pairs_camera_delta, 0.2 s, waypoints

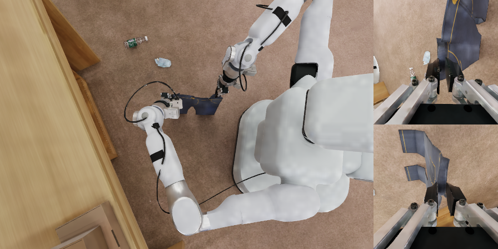R 143 -141 1052, -21 39 89, 2 92 -40, 12. L -71 -136 1051, 19 -39 90, 2 92 39, 11. Camera 1441, 0 -18 -98

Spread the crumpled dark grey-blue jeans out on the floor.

R: position x=+3 y=+34 z=+15 rotation rx=-7.1 ry=+0.5 rz=-0.2 grip=-12 | L: position x=+2 y=+34 z=+15 rotation rx=-4.5 ry=+0.1 rz=+0.0 grip=-11
